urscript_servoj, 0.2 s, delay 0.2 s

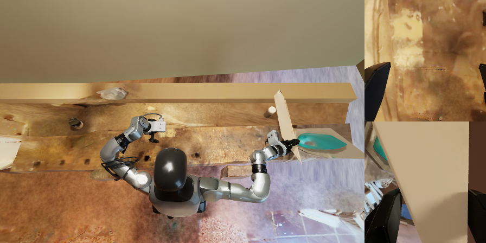R joints 20 -91 -27 -3 10 63 14, 212 -542 166, 38 -87 -33, 20 -27 94, 52. L joints -99 77 -66 -17 -41 52 -72, 259 108 102, -1 -42 -91, -100 1 1, 81. Camera -40 -36 1045, 37 2 -93, 4 -100 -1
servoj([0.3436, -1.5837, -0.4716, -0.0600, 0.1658, 1.0912, 0.2408]) # right
rq_move(93) # right
servoj([-1.7192, 1.3359, -1.1454, -0.3031, -0.7099, 0.9035, -1.2584]) # left
rq_move(3) # left

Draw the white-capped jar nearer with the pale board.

servoj([0.3758, -1.5692, -0.4801, -0.0413, 0.1273, 1.1108, 0.2093]) # right
rq_move(145) # right
rq_move(0) # left
